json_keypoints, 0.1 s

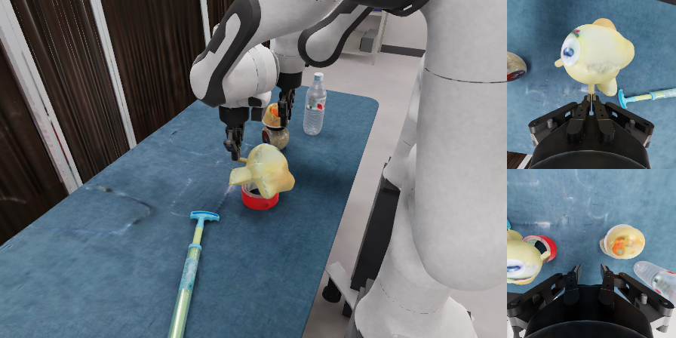R 380 -197 160, 0 0 -100, 10 -100 0, 40. L 451 6 140, -1 2 -100, -18 98 2, 3. Camera 118 671 662, 31 -73 -61, -92 -39 0
{"right": {"points": [380.1, -196.5, 279.9, 376.9, -166.8, 159.9, 382.9, -226.7, 160.0]}, "left": {"points": [452.2, 3.9, 260.0, 449.3, 17.5, 140.2, 453.5, -5.1, 139.8]}}

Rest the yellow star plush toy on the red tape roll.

{"right": {"points": [380.2, -196.4, 279.9, 376.9, -167.0, 159.8, 382.8, -226.5, 159.9]}, "left": {"points": [462.4, 0.8, 249.9, 460.6, 10.4, 129.9, 464.4, -9.3, 130.0]}}
